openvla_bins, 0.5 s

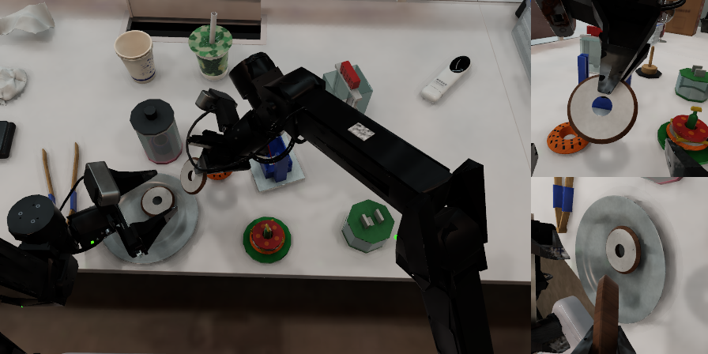R -105 -13 701, -72 45 53, 62 8 78, 13. L -174 27 693, 85 -43 30, 52 70 -48, 82. Camera 737, 2 -47 -88

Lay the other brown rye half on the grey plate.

126 130 129 127 127 127 23 128 128 128 128 128 128 237
